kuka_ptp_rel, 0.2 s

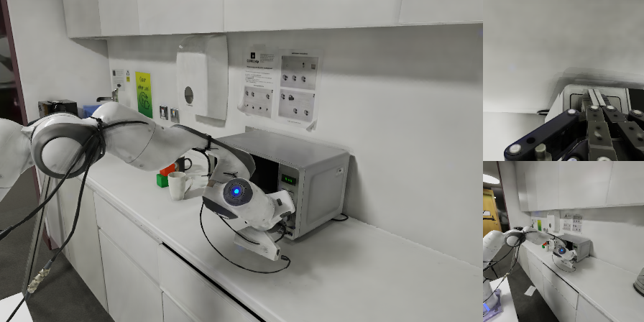R joints -15 40 1 -89 74 159 -90, 809 -200 40, 73 17 -66, -21 98 1, 0. Camera 89 -783 571, 64 70 -31, 74 -67 2

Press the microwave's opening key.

PTP_REL {A1 0.35, A2 0.76, A3 -0.21, A4 1.06, A5 -0.66, A6 0.24, A7 1.00}
GRIP(0.1)
